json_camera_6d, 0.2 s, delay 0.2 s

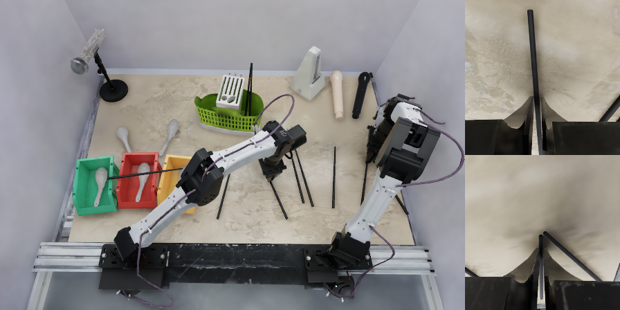R 493 13 1084, -1 48 88, 95 27 -14, 4. L 129 75 1045, -6 33 94, 95 -26 15, 6. Camera 975, 0 -47 -88
{"right": {"position": [0.493, 0.013, 1.084], "rotation": [0.304, -0.834, 0.461, 0.953, 0.270, -0.139], "gripper": 0.004}, "left": {"position": [0.129, 0.075, 1.045], "rotation": [-0.297, -0.907, 0.298, 0.953, -0.262, 0.150], "gripper": 0.006}}

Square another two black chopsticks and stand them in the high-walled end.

{"right": {"position": [0.474, -0.015, 1.028], "rotation": [0.261, -0.858, 0.443, 0.963, 0.262, -0.061], "gripper": 0.000}, "left": {"position": [0.104, 0.060, 0.998], "rotation": [-0.251, -0.934, 0.253, 0.967, -0.230, 0.111], "gripper": 0.000}}
